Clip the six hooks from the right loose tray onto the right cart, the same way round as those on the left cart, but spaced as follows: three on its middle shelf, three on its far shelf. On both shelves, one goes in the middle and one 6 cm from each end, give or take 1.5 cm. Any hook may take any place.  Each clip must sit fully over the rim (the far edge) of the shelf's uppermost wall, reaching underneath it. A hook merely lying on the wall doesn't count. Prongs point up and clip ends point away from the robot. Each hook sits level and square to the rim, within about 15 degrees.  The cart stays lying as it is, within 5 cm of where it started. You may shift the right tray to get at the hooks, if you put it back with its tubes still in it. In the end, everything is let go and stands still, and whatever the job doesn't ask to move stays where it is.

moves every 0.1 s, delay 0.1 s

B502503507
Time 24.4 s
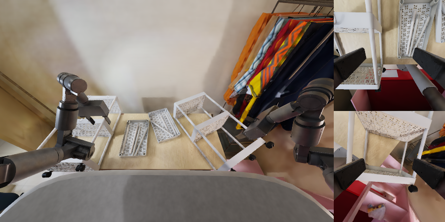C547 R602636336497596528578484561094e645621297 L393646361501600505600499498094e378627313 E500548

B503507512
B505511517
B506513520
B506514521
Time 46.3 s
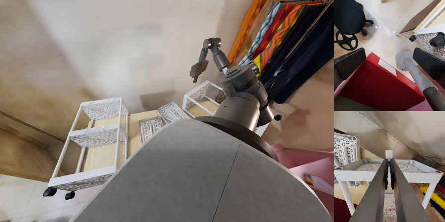C550 R571653462495600507573499568003e612597394 L346642226497600504560499580094e377623187 E447552

R507509493
R505505496
R503503498
R502502499
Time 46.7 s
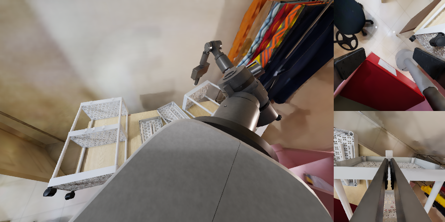C550 R573655460495600507573499568003e616597392 L346642226497600504560499580094e377623187 E447552

hold
hold
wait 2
R502501496
R504502492
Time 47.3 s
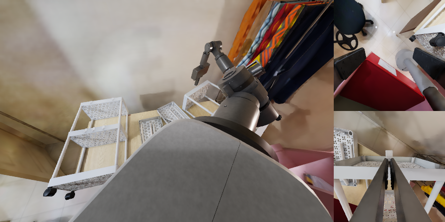C550 R573655460495600507573499568003e618597391 L346642226497600504560499580094e377623187 E447552

R504502494
R503501497
R501501499
hold
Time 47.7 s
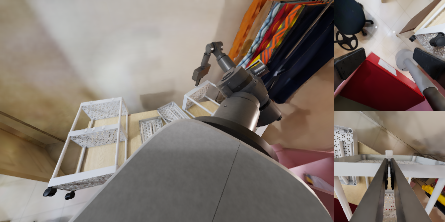C550 R575656458495600507573499568003e620596390 L346642226497600504560499580094e377623187 E447552

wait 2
R502501498
R504501496
R505501494
R505501494
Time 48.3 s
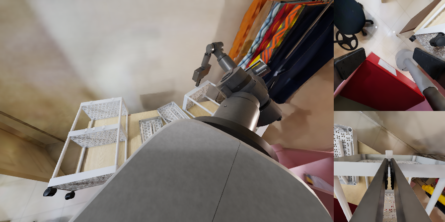C550 R576656457495600507573499568003e622594389 L346642226497600504560499580094e377623187 E447552

R507501494
R507501493
R506501494
R506501495
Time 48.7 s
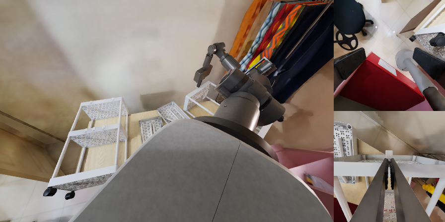C550 R578656454495600508573499568003e627592387 L346642226497600504560499580094e377623187 E447552

R504501496
R503501497
R502500499
hold
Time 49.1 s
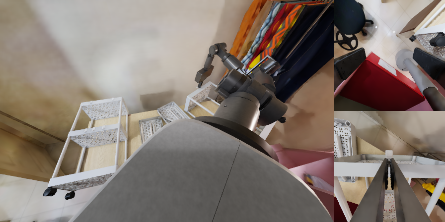C550 R580656453495600508573498568003e629590386 L346642226497600504560499580094e377623187 E447552

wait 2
R499497500
R499493500
R501490499
R502488497
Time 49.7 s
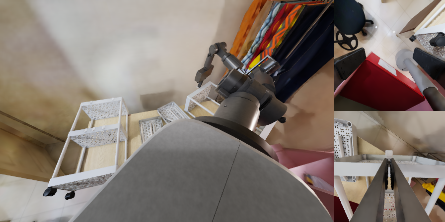C550 R579654453495600508573499568003e629589386 L346642226497600504560499580094e377623187 E447552

R508490491498500497500
R514494484495500495500
R517496481494500495500
R519498479494500494500
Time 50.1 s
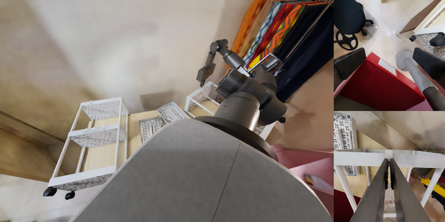C550 R584651447500600502573499568003e631586386 L346642226497600504560499580094e377623187 E447552

R519501480494500494500
R517503482494500495500
R510509489497500497500
R505515495499500498500
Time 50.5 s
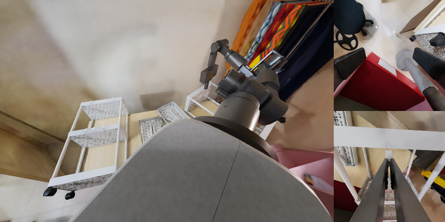C550 R591653440507600494573499568003e632584385 L346642226497600504560499580094e377623187 E447552

R501517499
R498516502500500501500
R495509505501500502500
R495503505502500502500
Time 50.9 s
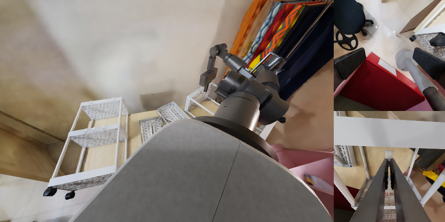C550 R591658440507600494574498568003e632586384 L346642226497600504560499580094e377623187 E447552

R495501506
R495501506502500502500
R492500508503499503500
R494500507
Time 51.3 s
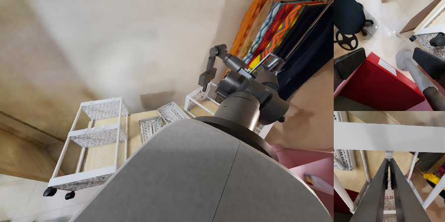C550 R588659443504600498574499568003e632587384 L346642226497600504560499580094e377623187 E447552

R494501507502500502500
R493501508502500502500
R495500506502500501500
R496500505502500501500
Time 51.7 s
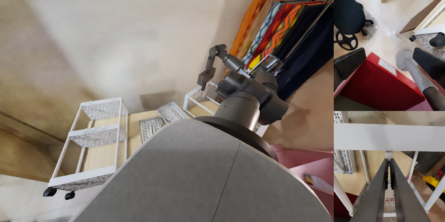C550 R586659446502600501574498568003e631588385 L346642226497600504560499580094e377623187 E447552

R501499499500500500500
R505497494498500499500
R504491495
R502484498
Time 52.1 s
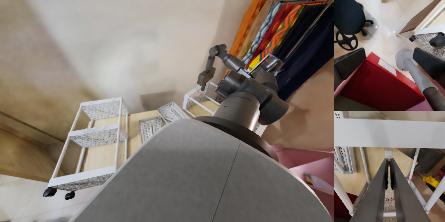C550 R586658445502600500573499568003e631587385 L346642226497600504560499580094e377623187 E447552

R498482502
R495483505502500501500
R485490517505499505500
R479498525507499507500
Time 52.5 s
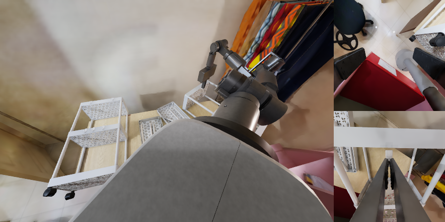C550 R584651448500600503573498568003e629588387 L346642226497600504560499580094e377623187 E447552

R475501527505500505500
R475501526
R480503520
R486504514
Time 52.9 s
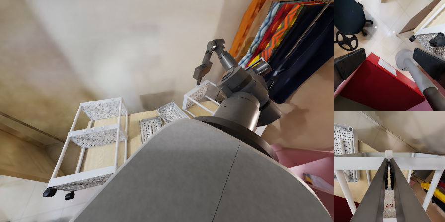C550 R573652459495600507573499568003e620594391 L346642226497600504560499580094e377623186 E447552

R494507507
R497509502
R499506500
hold
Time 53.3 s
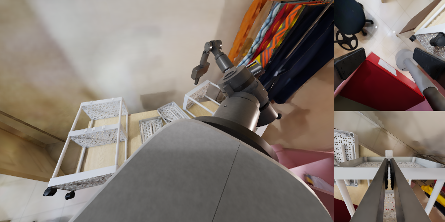C550 R573655460495600507574499568003e616597392 L346642226497600504560499580094e377623187 E447552

hold
hold
R504500500
R508501499
R507502497
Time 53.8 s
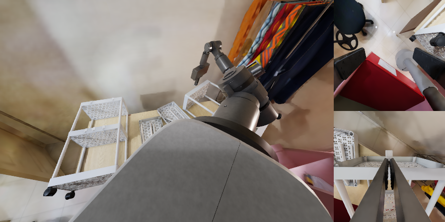C550 R574655460495600507573499568003e617597391 L346642226497600504560499580094e377623187 E447552

R505501496
R504501496
R504501496
R503500498
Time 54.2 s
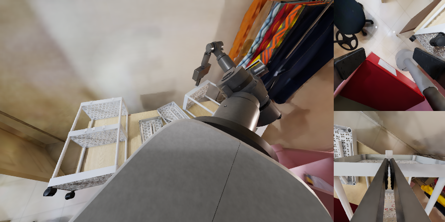C550 R576656458495600507573499569003e620596390 L346642226497600504560499580094e377623187 E447552

hold
hold
hold
R500501499
hold
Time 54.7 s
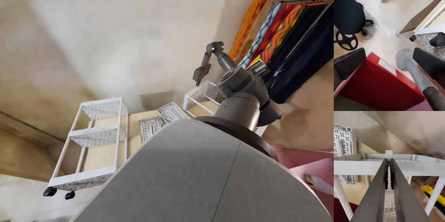C550 R576656458495600507573499568003e621595390 L346642226497600504560499580094e377623187 E447552

R500502499
R499503499
R499502500
hold
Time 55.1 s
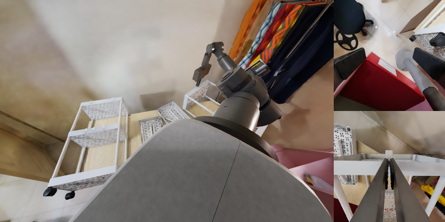C550 R576656458495600507573499568003e621595390 L346642226497600504560499580094e377623187 E447552

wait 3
R501498500
R502496501
R499497503
R496499503
R498500501
